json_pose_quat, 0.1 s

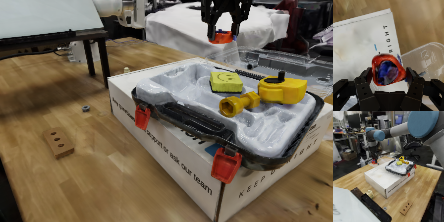R 773 -112 211, -1 0 -100, 88 -48 -1, 60. Camera 208 -388 331, 66 56 -51, 64 -77 -1
{"arm": {"position": [0.773, -0.112, 0.211], "rotation": [0.001, -0.861, -0.508, 0.004], "gripper": 0.060}}

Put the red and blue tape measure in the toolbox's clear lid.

{"arm": {"position": [0.793, -0.239, 0.184], "rotation": [0.002, -0.912, -0.411, 0.004], "gripper": 0.020}}
